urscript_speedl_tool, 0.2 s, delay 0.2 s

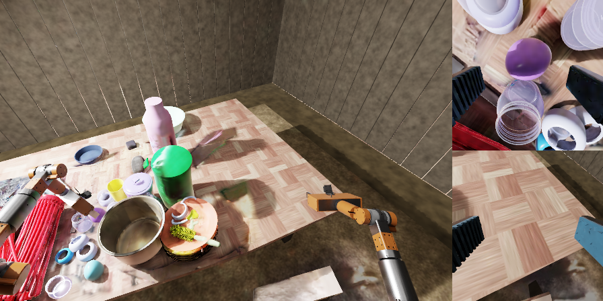R 397 755 539, 1 68 74, 100 -3 1, 88. L -587 811 503, 8 99 15, 85 1 -53, 82. Base. Camera 885, 0 68 73, 100 0 0

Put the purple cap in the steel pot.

speedl(in_tool([0.000, 0.000, 0.000, 0.00, 0.00, 0.00]), a=5) # right
rq_move(0) # right
speedl(in_tool([0.003, 0.002, 0.079, -0.01, 0.00, 0.00]), a=5) # left
rq_move(17) # left
set_base([0.000, 0.000, 0.00])
